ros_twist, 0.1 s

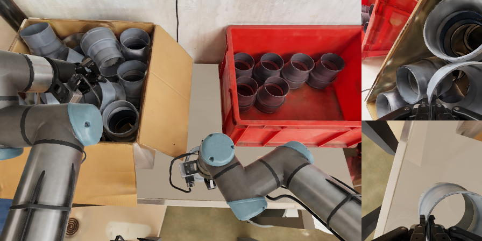R 310 43 113, 0 0 -100, 97 26 0, 7. L 516 362 374, 47 -35 -81, -54 61 -58, 6. Camera 169 111 890, 40 3 -91, 3 -100 -2

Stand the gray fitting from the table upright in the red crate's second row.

right_twist: {linear: {x: -0.010, y: -0.039, z: 0.113}, angular: {x: 0.00, y: 0.00, z: 0.00}}
right_gripper: {position: 0.000}
left_twist: {linear: {x: -0.034, y: 0.024, z: 0.107}, angular: {x: 0.00, y: 0.00, z: 0.00}}
left_gripper: {position: 0.000}
